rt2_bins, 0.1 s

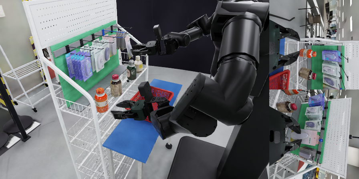R 519 -82 228, 97 15 -19, 17 -98 14, 33. L 415 314 87, 96 0 -30, 0 -100 0, 50. Camera 50 872 618, 36 -76 -54, -91 -42 0

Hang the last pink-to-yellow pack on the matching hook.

0 131 128 128 129 126 124 199 128 128 128 128 128 128 108
